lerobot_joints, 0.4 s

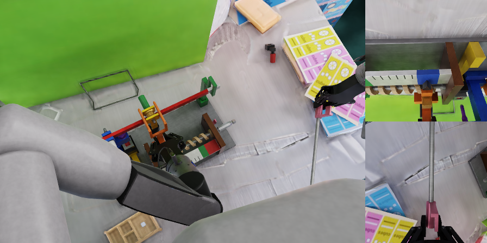R joints -36 103 -2 -100 -32 -43 19, 306 -370 158, 7 31 -95, 40 86 31, 16. L joints -83 2 139 -109 53 55 -79, 362 38 124, 72 11 -68, -15 99 0, 16. Camera 117 64 928, 32 -11 -94, -32 -95 0
{"right_j1.pos": -35.7, "right_j2.pos": 103.3, "right_j3.pos": -2.0, "right_j4.pos": -99.6, "right_j5.pos": -32.3, "right_j6.pos": -43.0, "right_j7.pos": 19.4, "right_grip.pos": 22, "left_j1.pos": -83.4, "left_j2.pos": 2.0, "left_j3.pos": 139.3, "left_j4.pos": -109.3, "left_j5.pos": 53.2, "left_j6.pos": 54.8, "left_j7.pos": -78.6, "left_grip.pos": 23}

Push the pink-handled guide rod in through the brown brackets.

{"right_j1.pos": -42.9, "right_j2.pos": 103.9, "right_j3.pos": 3.2, "right_j4.pos": -96.8, "right_j5.pos": -15.6, "right_j6.pos": -33.4, "right_j7.pos": 22.8, "right_grip.pos": 0, "left_j1.pos": -83.4, "left_j2.pos": 2.0, "left_j3.pos": 139.3, "left_j4.pos": -109.3, "left_j5.pos": 53.2, "left_j6.pos": 54.8, "left_j7.pos": -78.6, "left_grip.pos": 0}
